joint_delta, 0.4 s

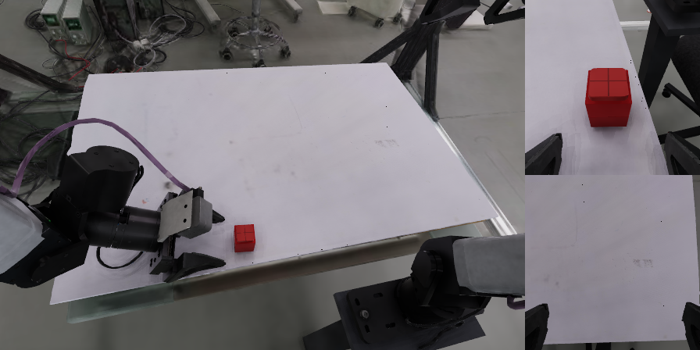R joints -14 74 91 -80 -6 -11, 273 -361 309, 48 -1 -88, -2 -100 -1, 90. L joints -49 111 27 48 43 25, 149 -35 27, -12 -89 -44, -99 13 3, 68. Camera -24 -23 460, 53 -21 -82, -22 -97 11

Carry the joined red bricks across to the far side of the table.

L470561527557465469487
